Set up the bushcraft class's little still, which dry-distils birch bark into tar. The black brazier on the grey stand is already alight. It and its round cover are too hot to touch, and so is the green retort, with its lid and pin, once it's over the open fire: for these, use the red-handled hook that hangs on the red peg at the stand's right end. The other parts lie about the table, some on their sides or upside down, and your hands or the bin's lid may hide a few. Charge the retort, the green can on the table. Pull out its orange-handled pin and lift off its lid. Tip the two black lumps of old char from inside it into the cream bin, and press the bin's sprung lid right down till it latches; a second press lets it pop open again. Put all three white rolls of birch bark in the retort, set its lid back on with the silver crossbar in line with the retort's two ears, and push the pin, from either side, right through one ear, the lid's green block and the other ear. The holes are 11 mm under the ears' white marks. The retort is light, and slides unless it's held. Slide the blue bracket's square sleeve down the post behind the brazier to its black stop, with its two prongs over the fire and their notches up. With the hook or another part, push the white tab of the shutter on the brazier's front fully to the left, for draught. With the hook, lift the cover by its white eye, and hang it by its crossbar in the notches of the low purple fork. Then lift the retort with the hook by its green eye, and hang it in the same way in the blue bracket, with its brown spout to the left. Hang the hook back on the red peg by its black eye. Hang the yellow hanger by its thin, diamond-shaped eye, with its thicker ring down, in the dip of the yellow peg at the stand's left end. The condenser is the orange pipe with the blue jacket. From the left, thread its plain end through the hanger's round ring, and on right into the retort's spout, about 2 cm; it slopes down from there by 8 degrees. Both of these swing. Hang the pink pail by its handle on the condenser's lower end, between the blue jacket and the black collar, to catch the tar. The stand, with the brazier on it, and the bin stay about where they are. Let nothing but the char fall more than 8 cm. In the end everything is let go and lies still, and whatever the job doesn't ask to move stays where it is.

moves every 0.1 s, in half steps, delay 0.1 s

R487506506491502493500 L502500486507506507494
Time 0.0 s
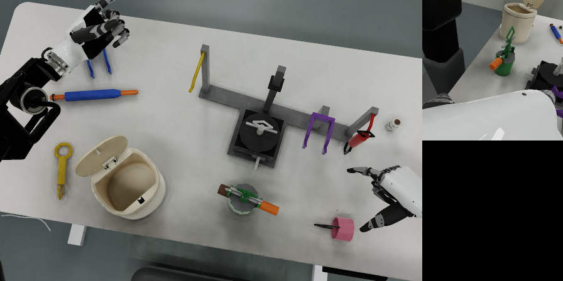C575 R571702277413548489483492598095e607637196 L459671365579442521507543590100e400659271

R475510512482506488500 L504502471514514514494
R453510513471508480500 L512504448524524525500
R443516509462512473500 L520504428533532533500
R430512502460512474460 L533504408538538539460
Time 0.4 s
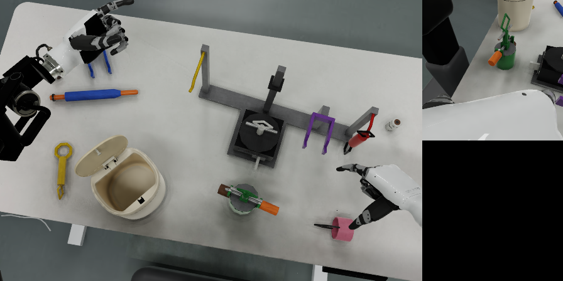C575 R564706278419557484491515598095e607636199 L462672355589455499517530594097e398657270

R449506497473504482460 L522502444522522523460
R449506495475502483475 L527500437524524523474
R463508495478506485492 L521504450519518519489
R436512491468504478500 L531502439521520521500
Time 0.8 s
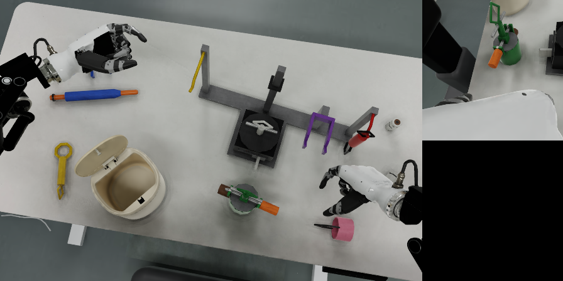C575 R555709276426563476501537593047e606637209 L468673341593473476529517594043e393651269

R424524489453514467500 L553512405531532532500
R404528496446510465500e403396690 L564510389533536533500
R412504533458506460500e334348701 L565514393533532532500
R453496551470504462500e342380651 L569520395531530530500
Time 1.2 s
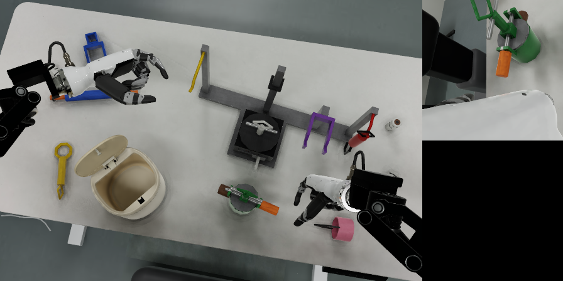C575 R541717272434562458522569569047e593629233 L482678317586509450550504586043e390645268

R484494557483500468500e371428598 L574526396528530528500
R490492540500494486500 L574534400526528526500
R495500509 L577540404524526525500
L580554409521526521500
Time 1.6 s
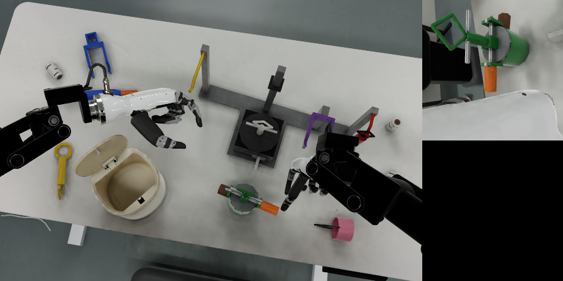C575 R540716278441567455528569566047e578618246 L498686297571536439566499576043e394643271

Re473474506 L581562417519524519500
Re467468507 L575572434515518516500
R491492509 L571574447512514512500
L552568466505508507500
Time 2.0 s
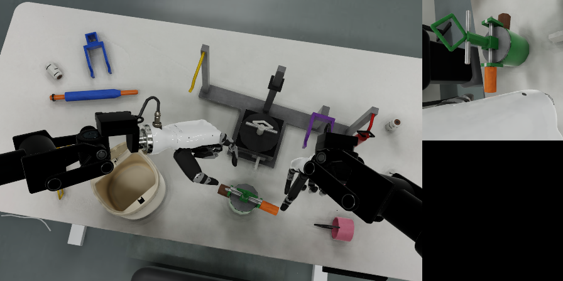C575 R539716278442567455527569567047e575616247 L511699286559550437573499568043e403646275

R504502499 L535550479502504502500
Re470476504 L515528494
Re470478504 L505508495
R493494505
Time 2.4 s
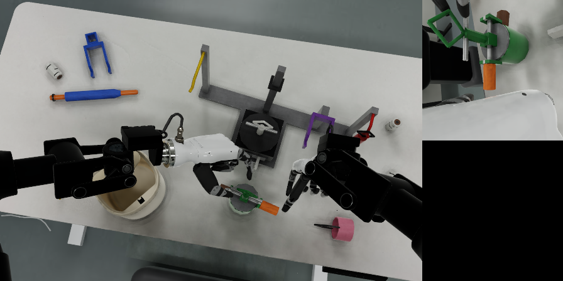C575 R539716278442567455528569567047e574614247 L515706284558551436575499567043e409650277

hold
R504502497
R504502497
hold
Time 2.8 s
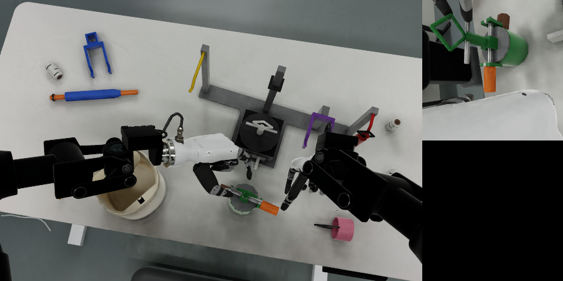C575 R540716278441567455528569567047e573614247 L515706284558551436575499567043e409650277

hold
hold
hold
hold
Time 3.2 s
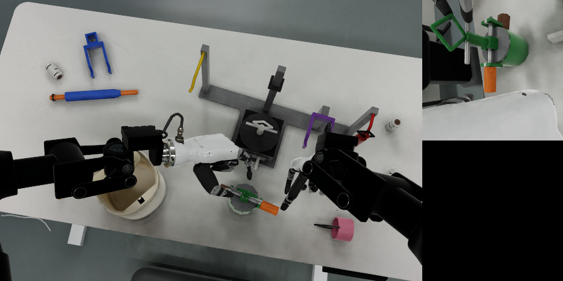C575 R540716278441567455528569567047e572613248 L516706284558551436575499567043e409651277

R489510494 L503514495
R478518487 L509528491500498502500
R475524481 L510536486
R477524481e462492514 L510532486
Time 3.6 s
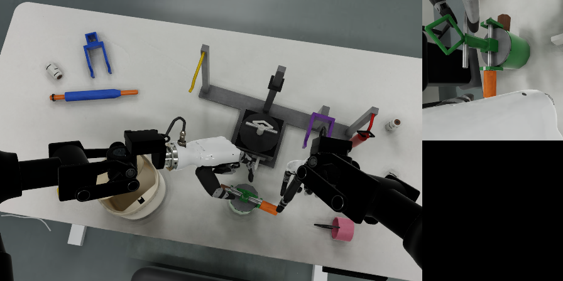C575 R536719276441567455528569567047e570613249 L517710282558551437574499567043e411653277

R479522483e457488512 L510530486
R478514489 L508526489
R491510493502500500463 L505516493498500502460
R499504496500500500463 L500506498498498502460
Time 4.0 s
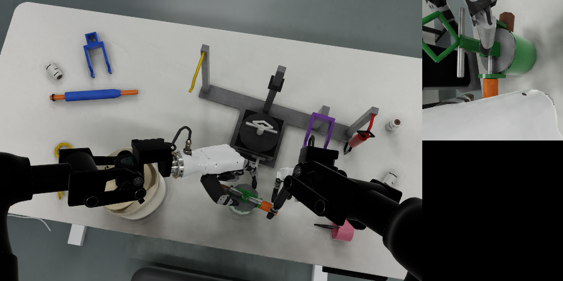C575 R533723274441567456528569567019e565613251 L519714280558551437574500567014e413656277

R500502498500500500492 L498502500500498500492
R500502500500500500494 L498500500500500500492
R502500500500500500494 L498502500500500500492
R502500498498500500494
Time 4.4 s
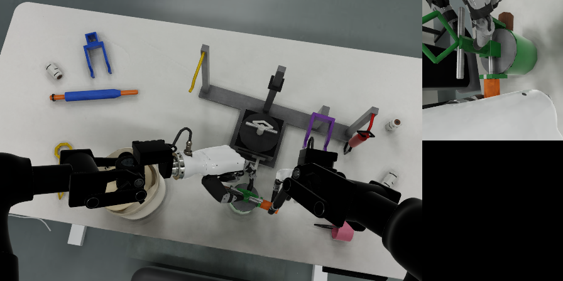C575 R533723274441568456528569567018e566613250 L519715280558551437574500568014e413656277

R519500491
R538502484
R553500476e523484480
R562500471e529484476
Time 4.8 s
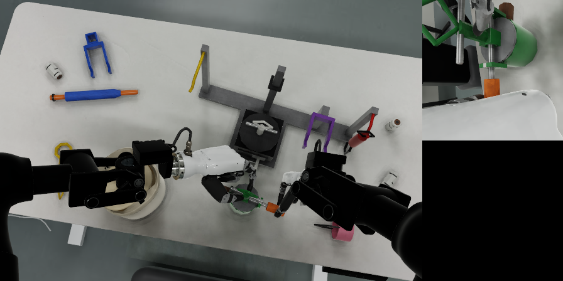C575 R539723271441567455528569567018e569612248 L519714280558551437574500568014e413656277

R561498473
R559496475
R551496478 L500490500
R544496481 L500480500
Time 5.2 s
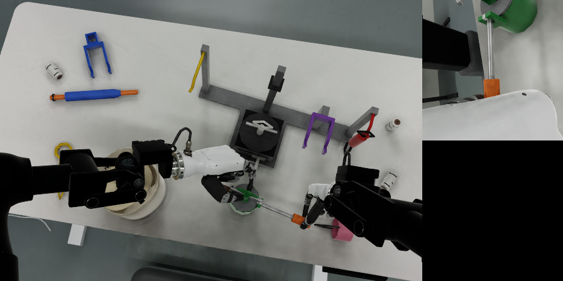C575 R553723264442567455528569567018e575610243 L518714280558551437573500568014e412655277

R523496491 L502466500
R506496499 L504454499
L504456499
L504460499
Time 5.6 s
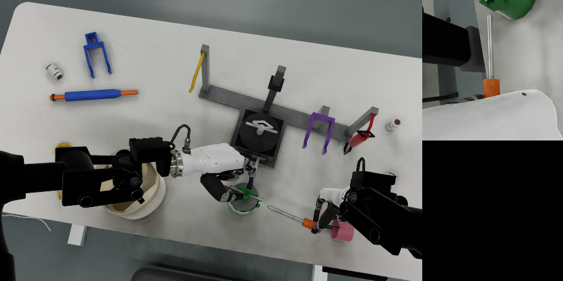C575 R555723264441567455528569567018e578610241 L519708280558551437573500568014e411652278

L502476500
L502486500
L502494498
L504494497
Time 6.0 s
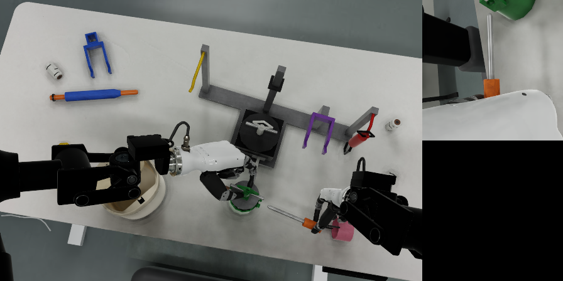C575 R555723264441567455528569567018e578610241 L518705280558552437573500568014e410650278

L504494499
L504494499
L504496499
L502498498
hold
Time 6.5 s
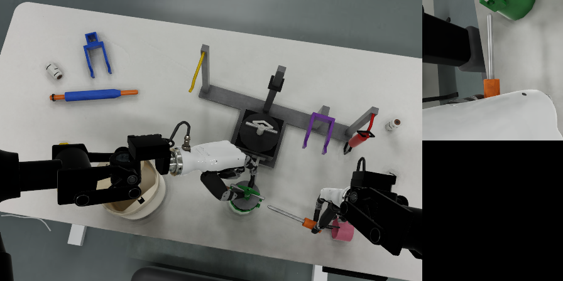C575 R555723264441567455528569567018e578610241 L519705280558551437573500568014e409650278

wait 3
R513498516508494497490 L483492509
R523496533516488496490 L468486515
R525508549531478493490 L444476535500496500492
R526520555545468489490 L428468543
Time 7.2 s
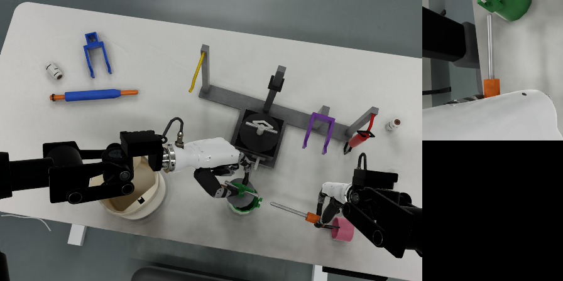C575 R560724273451578461520554582018e579611241 L511701284559551437573500568014e403646275

R517528544551462488490 L414464563502492502492
R512532539553460486490 L410464574502488502492
R510530529549462487490 L414476588502484500492
R509528521547462489490 L419488595502482500492
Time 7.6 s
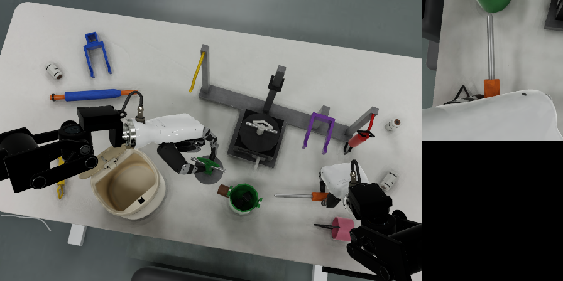C575 R563728282467593481498519598018e581615242 L495695297562551441569499572014e395642272

R505540507527478494490e524558513 L429520595500480500492
R499554494506494499490e529564508 L439548592500478500492
R511550490 L448582572500480502492
R507540491 L456598559500480502492
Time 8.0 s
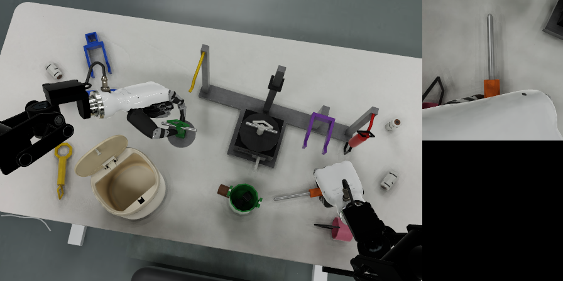C575 R563736284471595490488506599018e585624244 L482702316571551452557497582014e394645270

R501522496500500500529e519528493 L461602538498484502492
R500510498500500500529e524518484 L465596525498488502492
R511506494498504498515 L479580509498492502492
R506502499500502498505 L494564499
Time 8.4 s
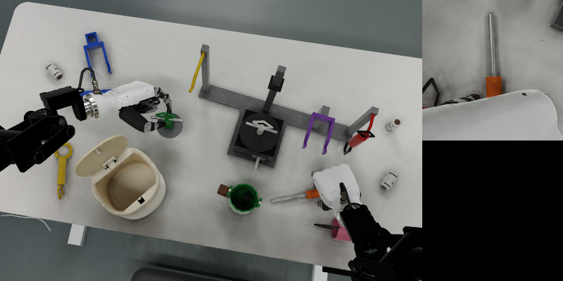C575 R563738283471595490488507599033e587627243 L476721323575552459549498587014e397654271

R509484503 L499546496
R510468502e523478466 L498536498
R517452506e529466453 L498522498500500500528
R523442507 L499510496500500500528
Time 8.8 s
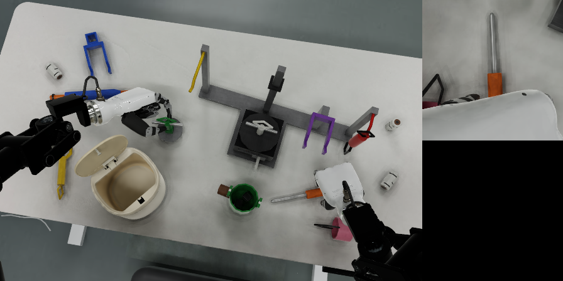C575 R565733283472595489487507599034e590623238 L476727323575551459549498587016e400659271

R526428512503502495500 L498506498500502502515
R527416518505502491500 L498506498498502502505
R532402526508504489500 L490490503e489500494
R539392531510504486500 L481472509e478492491
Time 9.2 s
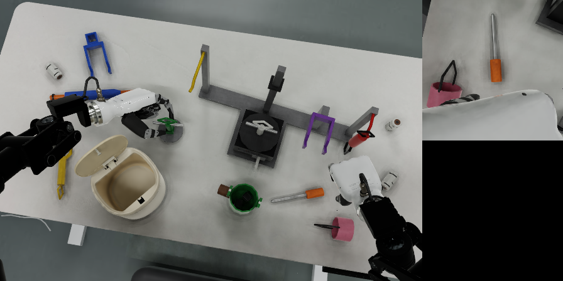C575 R571718286478597491489507599034e592613227 L476726322574552457551499586029e400659271

R544388536510504488500 L470458517
R544388540511506490500 L466452517
R545398542511508492500 L491434505496496515500
R538410539509506495500e505488455 L516420487492494527500
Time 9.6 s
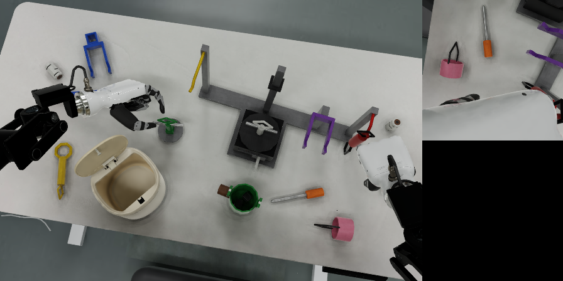C575 R579697292485599496493503600034e592605216 L471717325573554458548503588029e396652270

R529432530506504497500e506496471 L545422451491498532514
R519450521506504499500 L558438429489498536514
R508474511 L570474413491500532508
R501490506 L574504412494500527500
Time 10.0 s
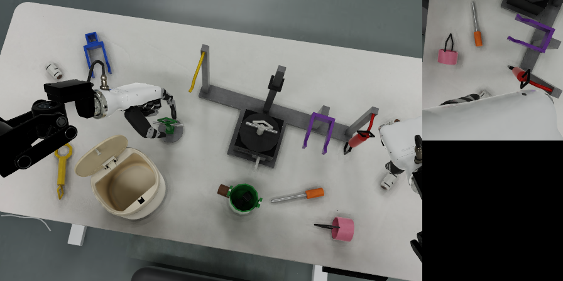C575 R583687296486599500495500600034e592603211 L482705312559568456542521588040e395641272

L576538414493500519500
L575554420494502515500
L560564428494502511500
L553564437495502507500e566516525
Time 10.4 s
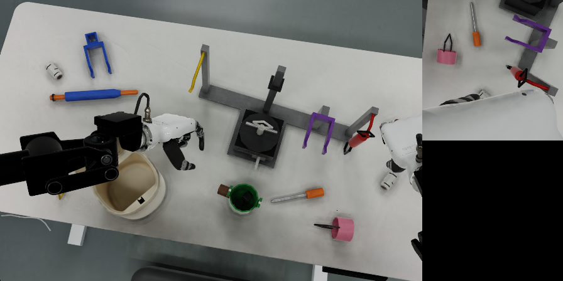C575 R583687296486599500495499600034e592603211 L498716295551572453538530588040e406643277

L536554456e555502518
L526536470
L512518486
L501508496
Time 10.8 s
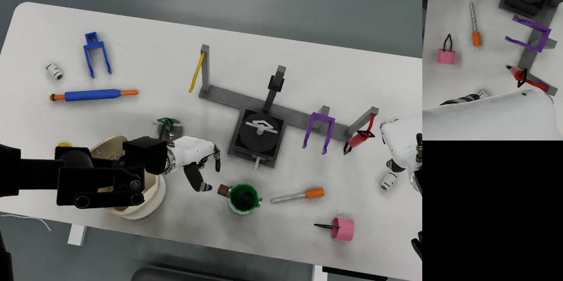C575 R583686296486599500495499600034e592603211 L503722290550572452538531587040e413644280

L498504500
L498504500
L498504500
L498504500
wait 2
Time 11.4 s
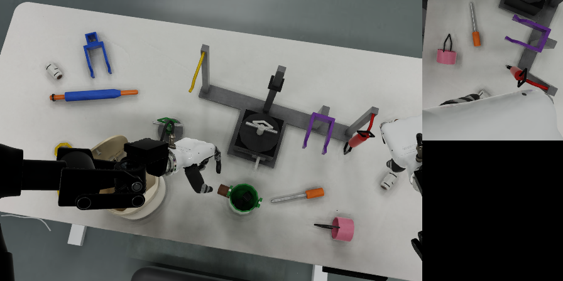C575 R583686296486599500495499600034e592603211 L503723290550572452538531587040e414646280

hold
L507512493
L516522484
L519526479
L519526481e538494509
L516524484e540486508
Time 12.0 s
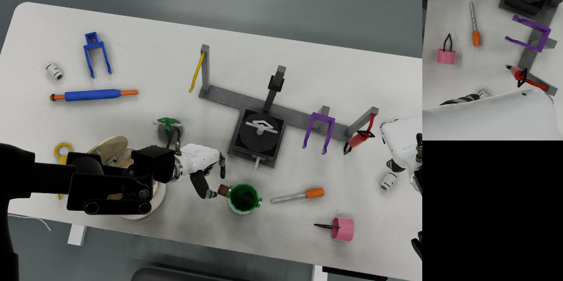C575 R583686296486599500495500600034e592603211 L506728286550572452537532587040e418647280

L514518488
L509510493500500500464
L504504497500500500464
L500500500500500500488
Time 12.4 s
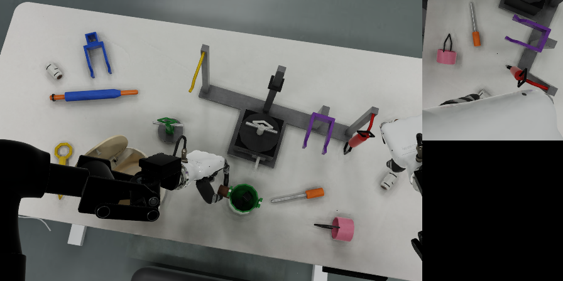C575 R583686296486599500495500600034e592603211 L508730284550572452538531587024e422647281

L498500500500500500490
L498500500500500500490
L498500500500500500490
L500488500
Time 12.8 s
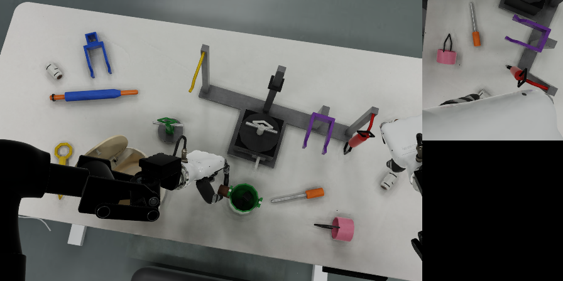C575 R583686296486599500495500600034e592603211 L508730284550572452538531587024e422646281

L500476500
L502458502e509448505
L502448502e513434504
L503454506
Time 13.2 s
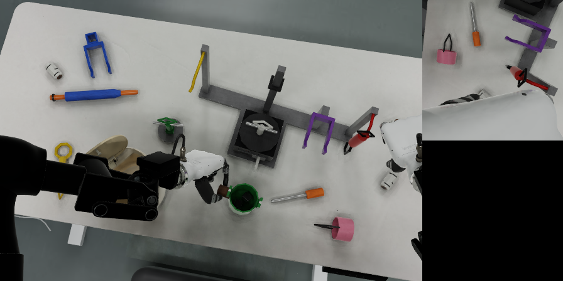C575 R583686296486599500495500600034e592603211 L507723284550572452538532587024e422640282

L503464504
L502480500
L502490500e508482499
L502496500e508484501
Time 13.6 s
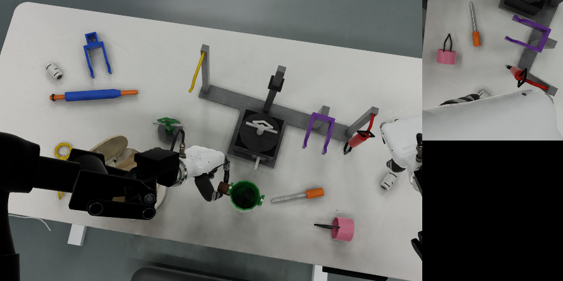C575 R583686296486599500495500600034e592603211 L507719284550572452537532587024e423635282

L502496502
L504496499
L502496500
hold
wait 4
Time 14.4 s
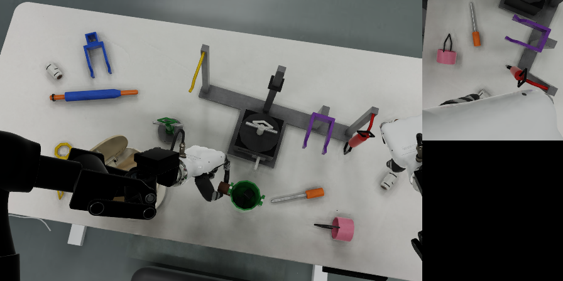C575 R583686296486599500495500600034e592603211 L508719284550572452538531587024e422632281

hold
L489486496
L478470491
L461444485496498499490
L450422479494496499490e450420473
L435414473493494495490e431412458
